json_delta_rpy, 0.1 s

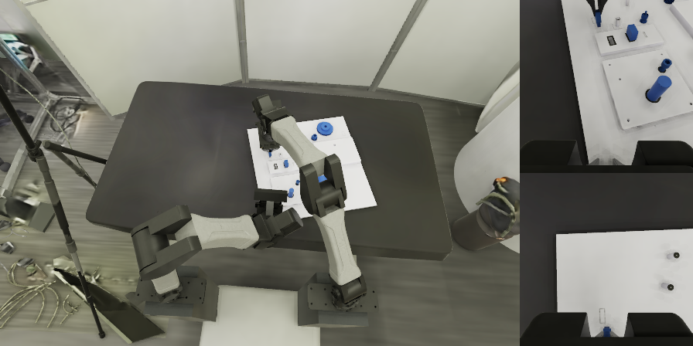R 475 -24 40, 41 5 -91, 17 -99 2, 6. L 229 -31 19, 74 -4 -67, -4 -100 1, 15. Camera -95 -15 934, 47 2 -88, 5 -100 0

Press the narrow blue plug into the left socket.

{"right": {"position": {"x": -3.2, "y": -1.4, "z": 6.2}, "rotation": {"roll": -0.2, "pitch": 0.3, "yaw": 0.0}, "grip": 0.00}}
